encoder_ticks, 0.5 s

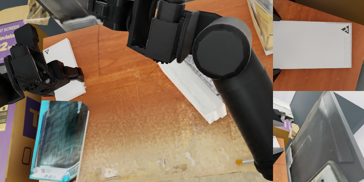R joints -16 -17 11 -114 -93 48 -36, 510 -33 240, 68 64 -36, 22 -65 -73, 40. L joints -57 42 -80 -90 134 21 69, 458 171 9, 18 5 -98, 28 -96 0, 81. Camera 106 -225 739, 36 25 -90, -8 -95 -29
1865,1851,2168,747,991,2594,1643,40,1401,2531,1140,1025,3572,2285,2838,81

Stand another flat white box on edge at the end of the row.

1861,1835,2182,747,985,2580,1645,40,1380,2589,1193,885,3622,2277,2805,69
